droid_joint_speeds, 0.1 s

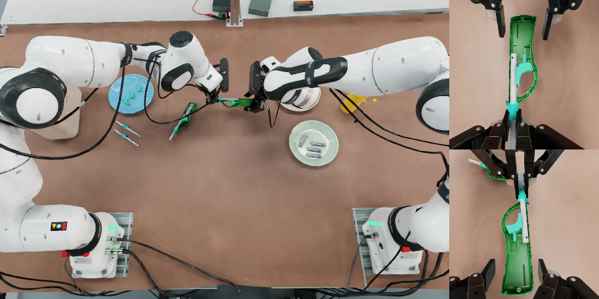R joints 16 37 28 -113 38 165 -85, 494 -36 79, 3 55 -83, 100 -8 -2, 61. L joints 2 42 -42 -107 25 144 40, 510 90 87, -1 -24 -97, -100 2 0, 12. Camera -40 44 1050, 33 1 -95, -2 -100 -2

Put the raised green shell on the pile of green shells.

[0.00, 0.00, 0.00, 0.00, 0.00, 0.00, 0.00, 0.30, 0.00, 0.00, 0.00, 0.00, 0.00, 0.00, 0.00, 1.00]
